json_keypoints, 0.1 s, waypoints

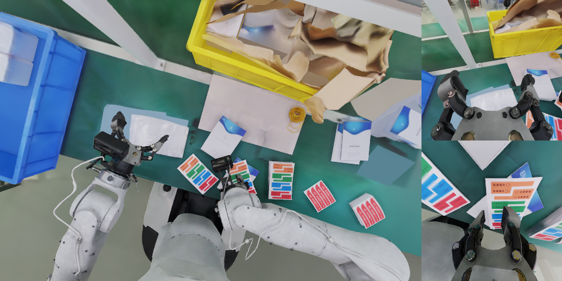R 204 -67 15, 1 0 -100, 55 -83 1, 36. L 349 237 207, 94 -16 -29, -17 -98 -1, 120. Camera 408 65 782, -10 -1 -100, 28 -96 -1
{"right": {"points": [202.3, -66.7, 134.6, 188.2, -43.7, 14.3, 219.2, -90.8, 14.9]}, "left": {"points": [235.5, 257.1, 241.6, 336.5, 168.4, 206.5, 361.1, 306.4, 208.2]}}

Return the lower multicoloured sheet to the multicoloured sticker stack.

{"right": {"points": [202.9, -66.7, 137.4, 190.3, -47.3, 17.2, 217.3, -87.4, 17.6]}}
